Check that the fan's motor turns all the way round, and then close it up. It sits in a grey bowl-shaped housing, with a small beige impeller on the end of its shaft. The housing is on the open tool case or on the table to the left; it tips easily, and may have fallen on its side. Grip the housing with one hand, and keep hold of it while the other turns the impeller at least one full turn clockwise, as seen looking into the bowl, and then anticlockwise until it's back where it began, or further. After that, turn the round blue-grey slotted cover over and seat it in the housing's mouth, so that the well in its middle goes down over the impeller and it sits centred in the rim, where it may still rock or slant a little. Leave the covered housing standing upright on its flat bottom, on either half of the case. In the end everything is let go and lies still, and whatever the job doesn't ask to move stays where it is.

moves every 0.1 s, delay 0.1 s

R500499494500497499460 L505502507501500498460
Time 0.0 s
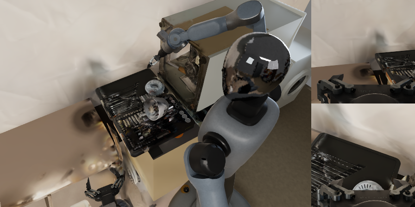C549 R491719524453583531557502582103e606619483 L440716347461526588592504539104e556723270

R500499487501494497460 L510504514502501495460
R499498479501491496464 L517505525504502493460
R498497474501488496483 L520506530505502491460
R498497478501490496494e492482487 L518505526505502493465e509491495
R499497478501490496500e489478483 L517504526504502493477e508486491
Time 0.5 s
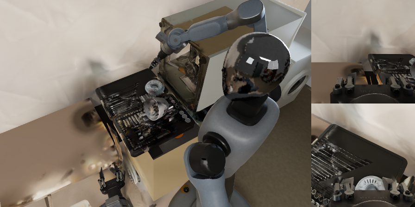C549 R491719516454585525546498589060e606616481 L446718356465525590592492538045e558724271

R500497477502489496500 L520509528503502491491
R501498476502488496500 L523507533504503490500
R500499484501493497500e491485487 L514503519503501494500e504489492
R499498483501493498500e488482482 L514503520503501495500e502484488
R501497480502490497500 L519509525503502492500
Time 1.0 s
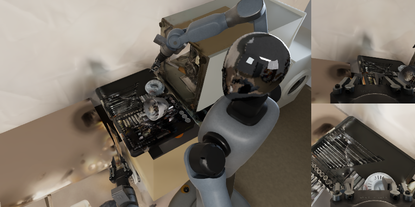C549 R490718505455587519530494595059e601608475 L454721368470523592591478535029e561719269

R501498475501488496500 L524507533504503490500
R500499484500493497500e489486484 L514503519503502494500e496487489
R499498484501492498500e486483479 L514502520503502494500e493482484
R501497481502489497500 L518509525502502491500
R501497475501488496500 L524508532503503490500
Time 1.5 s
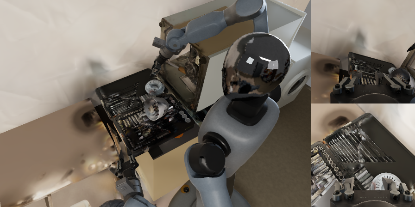C549 R490717495457589513512492599059e597601467 L462725380475522594588464532029e560714264

R500498484501493498500e490489484 L515502520502502495500e491488489
R499498484501492499500e489487481 L514502519503502494500e487483485
R502499480501490497500 L519508525502503491500
R501498475501488497500 L523508531503503490500
R499498484501492499500 L515502520503502494500e485491491
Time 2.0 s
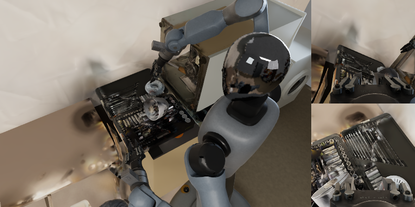C549 R490716485459591507494490599059e593597461 L471728392482521596582450527029e555712262

R499498484500493499500 L514502519503502494500e480487488
R500498479500490498500e494493488 L519509525501502491500
R499497473501487498500e493492486 L523507531503503490500
R500498486501492499500 L515501520502502494500e481497496
R500499487500494499500 L514503519502502494500e476495494
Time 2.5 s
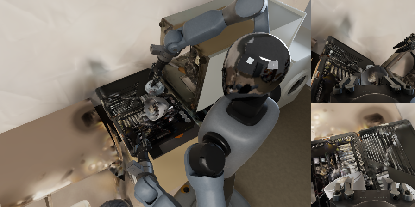C549 R489715475461592501477490597059e592595457 L479730404487519597575438522029e548713261

R500498484501492499500 L520507525502503492500
R499497479501490499500 L522507530503503490500
R500498487500494499500 L512504518501502494500e481504502
R500500496 L512504519501502494500e478504502
L516507526501502492500
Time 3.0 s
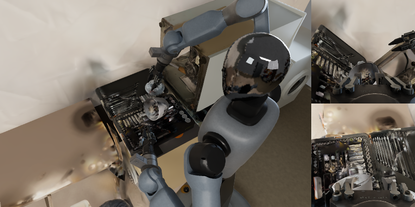C549 R489714468462593496466490594059e591594456 L486733414492518598568429518029e538715262

L520507532502502490500
L512504519502502494500
L511504519501502495500e483510509
L513507527501502493500e479515515
L517506533501502492500
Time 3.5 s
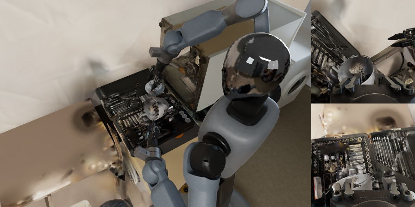C549 R489714468462593497466490593059e591594456 L494736427498516599558420515029e531723268

L509504520501501495500
L508503521501501496500
L508506527501501496500e487518521
L510504529501502495500e486518523
L506505521500501497500
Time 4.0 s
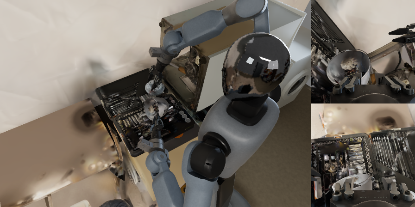C549 R489714468462593497466490593059e591594456 L499738440501515599551415512029e526732277

L504503518
L503503516
L501502514500501499500e490506511
L501502511e489503508
L500502508
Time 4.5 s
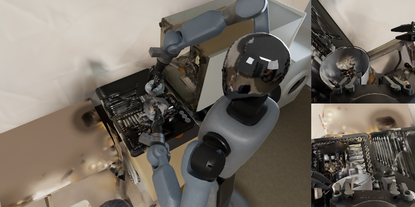C549 R489714468462593497466490593059e591594456 L501739448502515599549414512029e523737285

L502502506
L501501506
L500502506
L500501507
L501502506e493501504
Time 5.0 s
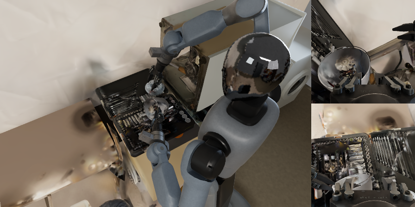C549 R489714468462593497466490593059e591594456 L501740451503515599549414512029e521739288

L501501504e494499501
hold
hold
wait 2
L500499505499501500500
L499497510497502500500
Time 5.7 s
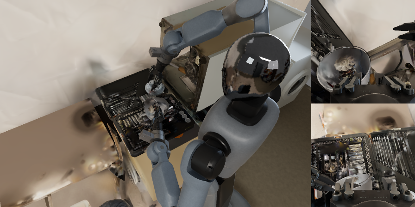C549 R489714468462593497466490593059e591594456 L501740452503515599549414512029e519739290

L498496520496503501500
L499496526496504501500e474507528
L499497518498502500500e476501517
L499501514
L502505515
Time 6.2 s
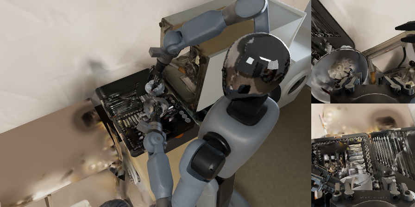C549 R489714468462593497466490593059e591594456 L501739461507521598550415515029e511742299

L501503516
L500502509e490499507
L500501508e489498505
L501502508
L501501508
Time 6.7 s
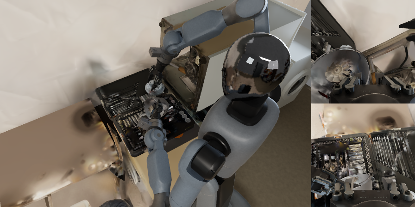C549 R489714468462593497466490593059e591594456 L501741467507521598550415515029e508743304

L500501507
L500501506
L501501506
L501501506e493499505
L500501506e492498504
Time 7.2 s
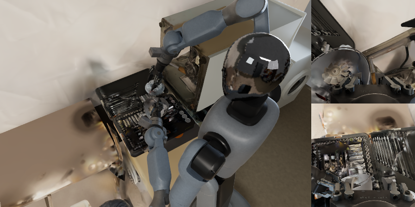C549 R489714468462593497466490593059e591594456 L502741470507521598550415515029e507744307

L500501503500501501471
L500501501500500500471
L500500500500500500482
L501500500500500500493
L501500500500500500493
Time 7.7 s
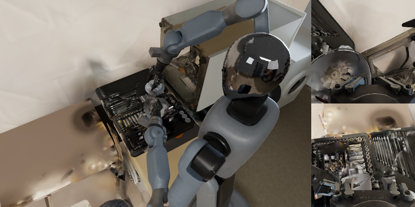C549 R489714468462593497466490593059e591594455 L501742471507521598550415515008e505743308

L501500500500500500493
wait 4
R500500500503492500500 L501492500
R500500500506484501500 L501485500
R499500499510476501500 L500475499500502503493
R500500499512470501500 L498466500501503506493
R501499498513467501500e506505510 L494466500501505512493
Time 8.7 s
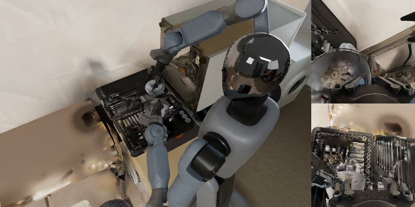C549 R489714468462593497442479578059e591594456 L502740470508525596552417518008e503742308

R501499500513467501500e508507513 L494474499500507516493
R499500497512467501500 L494485498498508517493e458476500
R499500497512467501500 L496487498498508517493e455471500
R499499499513468501500 L496486498498509518493
R500499501513468501500e504504507 L497486498499510517493
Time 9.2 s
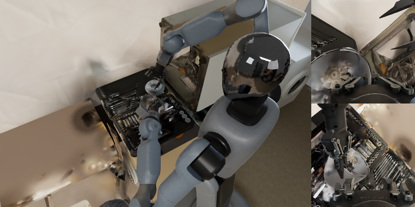C549 R490715468463593497409465523059e592595458 L499737468512535593575435515008e487733309

R499498500513467501500e506506510 L497487499499511516493e465470502
R499499498512467502500 L495490499499510516493e463465503
R498499497512467502500 L493491499499510517493
R500499497512467501500 L494492499499511517493
R500499498512467501500 L494492499499511516493e474469505
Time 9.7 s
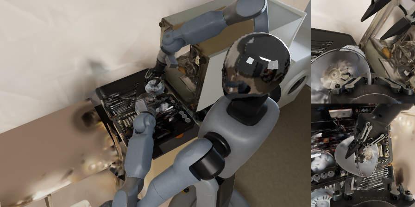C549 R490715468464593498416466458059e593597460 L498737466518545588592460501008e472720311

R499499499512468501500e508510515 L492492499499511515493e473464505
R499500498512468501500e509512517 L491492499500512516493
R498499496512467502500 L492492500500512516493
R499499497512467502500 L492493499499512515493
R500500496512467501500 L492492500500512514493e481465508
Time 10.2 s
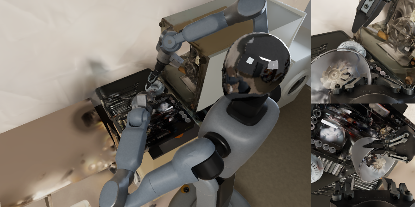C549 R490714469464593499458483411059e596601466 L497738463524554580597486481008e463707313

R500500496512467501500e501503504 L491492500500512514493e480461507
R500500495511467501500e499498497 L490492500500513515493
R502500498513467500500 L491492500501514514493
R500499499513468501500 L491493500501514514492
R499499497512468501500e494489486 L490493501501514513492e489469510
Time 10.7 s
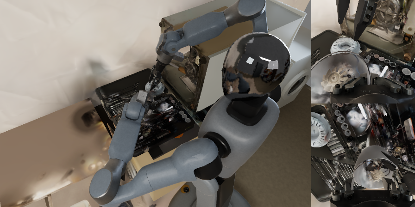C549 R490715469464593499519506402059e597602468 L495740461529563572590508457009e456693317

R501500497512467501500e491483479 L491492502501514513492e489467511
R502499500514467501500 L490492501501515513492
R502499500513468501500 L491492501501515512492
R502500498513467500500 L493492502502515511492
R501499499513467500500 L492492502502515512492
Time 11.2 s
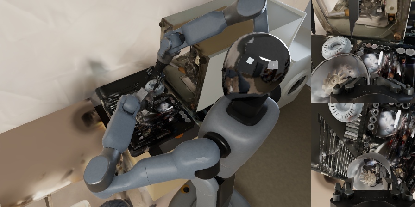C549 R489715469462593499571528435059e595599463 L493741459533571562571524434009e452682323

R501499499513467501500 L493493501502516511492
R500499500513468501500 L493493502502516510492
R501500499513468501500 L492494502502516510492
R501500498513467501500 L491494502502517510492
R502499499513467501500 L492493502502517509492
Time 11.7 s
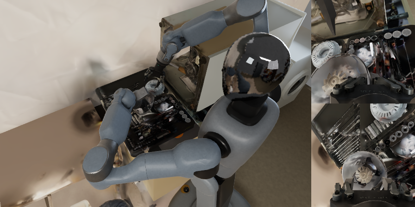C549 R489714469462592498592538495059e593597461 L491743457537578551543534417009e450676328

R501499499513468500500 L492493502502516509492
R501499499507482500500 L493492503502509506492
R500499499505487501500 L494492504503509505492
R500499500507483501500e504503505 L495493502503514506492
R501499499504489500500e503503504 L495492503502510504492
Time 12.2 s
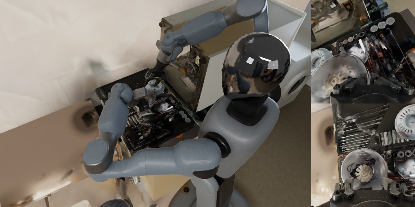C549 R489714469462592498584535541059e593597460 L489744455539582542516539409009e450673333

R499499497500497500500 L494492504502509504492
L494494503502512505492
L496493504502507503492e500502506
L496491505e500503501
L497490505
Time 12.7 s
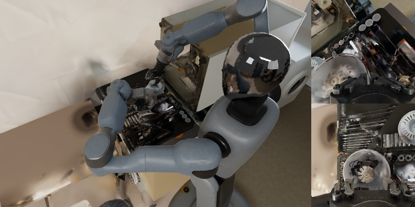C549 R489714469462592498581534547059e594597461 L488744454540584535499539408009e450673337

L497490505
L498490505
L498491505
L498493504
L499495503
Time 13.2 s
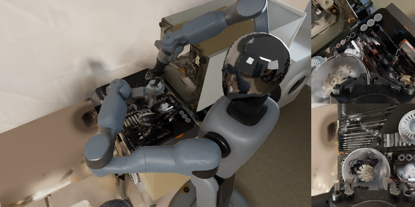C549 R489714469462592498581535547059e594597461 L488743455540584537500540408009e450673337

L499496502
L499498501
hold
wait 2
R497508499501498500500
R493516498502496500500
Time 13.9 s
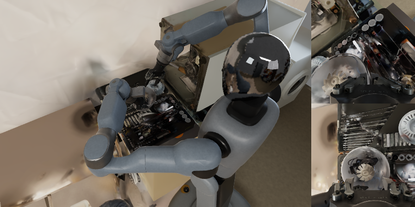C549 R489714469462592498581535547059e593597461 L488742455540584537500541409009e450673337

R491523496502495500500
R490522497502496500500
R491520498502497500500
R493514498501497500500
R495512499
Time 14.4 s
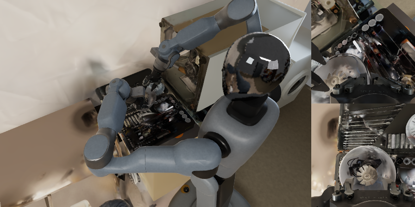C549 R485724467462593498578533554059e586601463 L488742455540584537500541409009e450673337

R495510500e489502497
R496509500e490500495
R497508501
R498507502
R498507501
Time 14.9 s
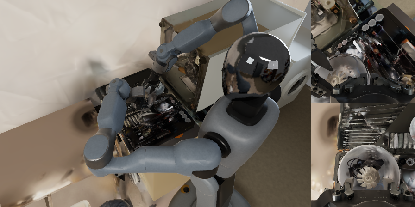C549 R483729467462593497577533555059e581603463 L488742455540584537500541409009e450673337

R497507501
R498506501
R499503501501500500495
R500501502501500501495
R500500501500500500490
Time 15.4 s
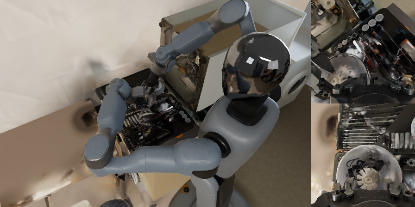C549 R481731467462592498577533555057e580604463 L488742455540584537500541409009e450673337

R501500501500500500490
R500500501500500500490
R500500501500500500490
R501500500500500500490
R500500500500500500495
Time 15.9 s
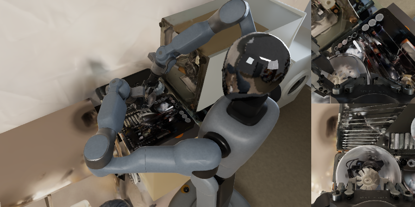C549 R482731467462592498577533555048e580604463 L487742455540584537500541409009e450673337

R500500500500500500495
R500500500500500500495
R500500500500500500505
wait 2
R500500500495512500500 L502501501501498500492
R500500500491523499500 L503501502503495500492
R501501499485536499500 L505502503504491501492
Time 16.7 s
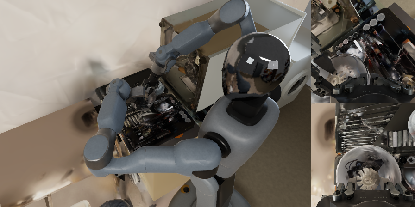C549 R481731467462592498583535543048e580604464 L488742456539583539502542409009e450673336

R500501498481546499500 L506503503504488501492
R502501499480548498500 L508503503505488501492
R502502498480548498500e508513517 L507504503505489500492
R501501499480549498500e509515518 L506504504505489500492
R501501498480549498500 L505504504505488501492
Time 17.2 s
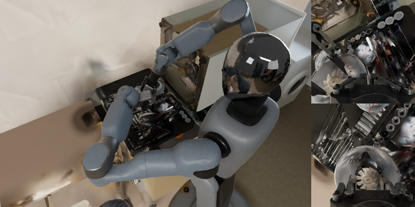C549 R482731468462592499582534454047e583608469 L490742459529579554521550416010e450676329

R500501497480549498500 L504504503505488501491
R500501497479548499500 L504504503504488501491e503516493
R500500497479548499500e498497497 L503504504504488501491e503517495
R501500497479549499500e493486486 L503503505505488501491
R500498498480551498500e492486485 L502502507506488501491
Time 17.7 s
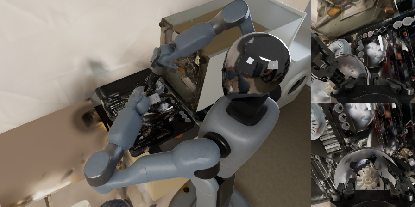C549 R482732468463593499513504401047e586613475 L492743461515574565539556427011e451681326

R501499497478554498500 L503502506505488501491
R503500497477556497500 L504503506505488501491
R502500497476557498500 L504503507505488501491
R502500497476557498500 L503502507505488501491
R500498496477556499500 L499501505504488504491
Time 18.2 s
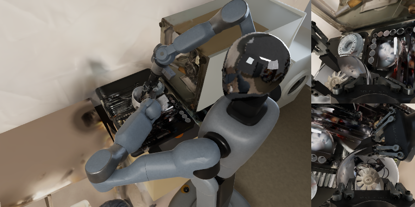C549 R482732468464593499430471435048e584610471 L493744465499567574555562444011e451681330

R500498496478552499500 L499501505504489504491e499456537
R500500497479549499500 L500502505504489503490
R500501498480548498500 L500502506505489502490
R500500498480548498500 L500502506505489502490
R500500499480549499500 L499502507505488502490e505503530
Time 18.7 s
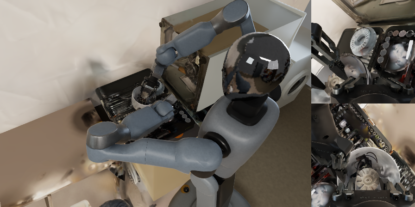C549 R482731467463593497412466533047e586613475 L493744468481561577564567463011e451664347

R500501499480549499500 L498502507505488502490e506508530
R500501498480548499500e503506505 L497503507504489502490
R500500498481545499500e499498498 L496503506504489501490
R501499499489529499500 L497501505503493501490
R501499499490526499500 L497501505503493501490e507494523
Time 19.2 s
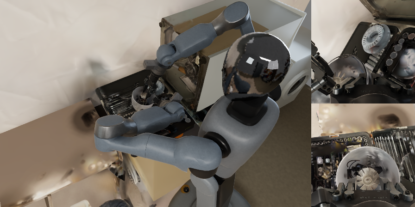C549 R482731467462593497469491595047e588617479 L493744471465555576569570482012e454670360

R499499498486533499500e494488490 L495501505503491502490e510490529
R499499499487531499500e491482484 L494501505503493503490
R499498500490528499500 L494499506504493502490
R500499499489528500500 L495500506503493501490e510495522
R501499500494516500500 L497501504502496501490e508490518
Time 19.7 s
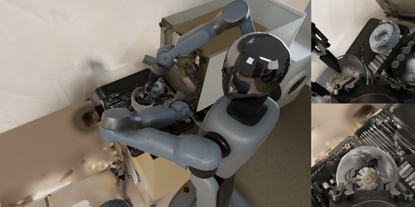C549 R482731467462592497524513596047e586613475 L492744473454551573571570496012e457671369

R499498500499504500500 L496500502
R499498499 L496500501
R499499499 L496500501
R499498499 L496500501
R499499499 L496500501
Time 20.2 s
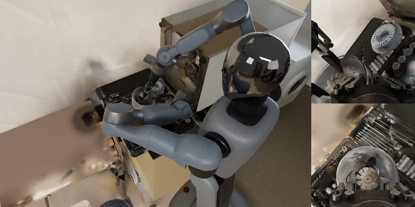C549 R482731467462592498532516593047e586613475 L492744474453549573571571498012e459668373

R499499498 L497501500
R500499498 L498501500
R500499498 L498501500
R500499498 L498501500
R500500498504488500500 L499501498498503501490
R500500498509476500500 L500501496496507500490
R499499497514463501500 L501501492495512500490e496460486
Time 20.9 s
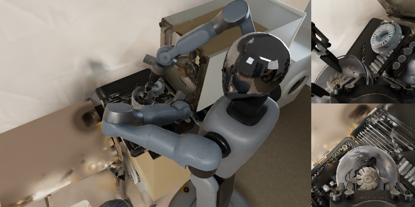C549 R482731468462593498520510597047e586613474 L492744474455550574570571495012e459666372

R499499497517454501500e494489488 L501501490494515500490e497450484
R499499496519450501500e489481480 L501500488493516500490
R500498497520450501500 L501498489494516500490
R501499498519450501500 L501498490494516500490e503458479
R501500498520450500500 L501498490494516500490e506458482
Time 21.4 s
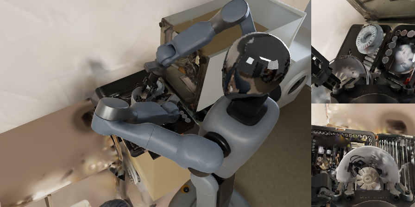C549 R482731467463593497440478577047e583609470 L492745469476559577565569468012e457647362

R500499499520451501500 L499497490494515500490
R499499499520451501500e497496494 L498496491494515499490
R500499501520451501500e499499499 L498496492494516499490
R498499500519451501500 L496496492495515500490
R498499500519451501500 L496496492495515500490
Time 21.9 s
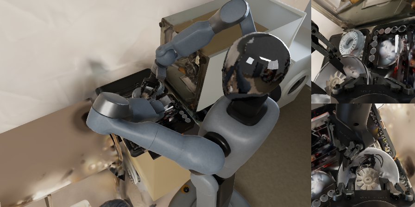C549 R483731466464593499407464488047e581606466 L493745464498568573552563443011e459631352

R498499500520451501500 L496495493494516499490
R498498501520451502500e505505508 L496494494494516499490
R499499500519451501500e509509514 L496495494495515499490e500496489
R499500499518451501500 L496496493495515499490e499500492
R498500499519451501500 L496496494494515498490
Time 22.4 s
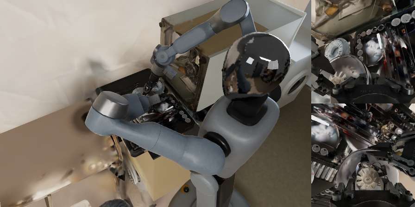C549 R483731467464593500460484410047e582606466 L491744460518576562532555423011e461625347

R499499500519451501500 L495495495494516499490
R500500499519450501500 L494495495494516500490
R500500499520448501500 L494495495494515499490
R500501500521448501500e495493490 L493495496494515499490e498507509
R502501501522448500500e493491487 L493495497494516499490e497510512
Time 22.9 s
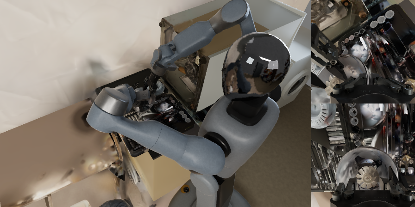C549 R482731467462592499547519414047e582607468 L488743455534582545509545411011e462624350

R502500503521451500500 L494494499494515498490
R501500503520451501500 L493494500494515499490
R501500503519454501500 L494494501495514499490
R501500504512473500500 L497495502497509498490e495515507
R501500503510478500500e504503506 L498495503498507498490e492519504
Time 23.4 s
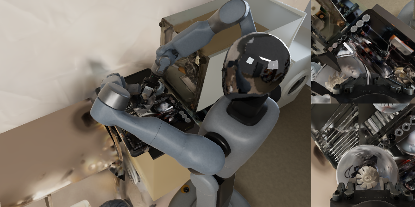C549 R482731466461592498592538489047e579603462 L484742453544586525484535408011e462628358

R500500502512473501500e505505509 L498496501498508498490
R500501501511472501500 L497496501497509499490
R501501501508480500500 L499497501497506499490
R501501502509480500500 L499496502497506498490e493520505
R500500502511474500500e500500500 L498495501497508498490e492526505
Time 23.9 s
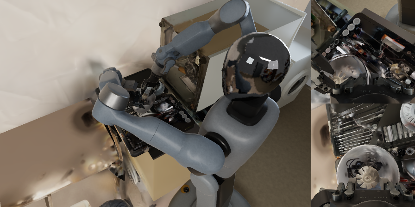C549 R482731467461592498586537536047e580604463 L482741452547587513471529409011e461634362

R500500502507483500500e500501501 L500496503499505498490
R499500502502496501500 L501497503
L502498502e498505498
L503498501e497505498
L503498501
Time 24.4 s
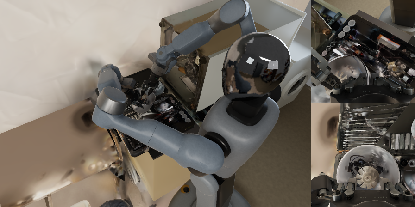C549 R481731467461592498577533555047e580604463 L481740452548588509466527410011e459640363

L503498501
L503498501
L503498501
L502498501
L502498501
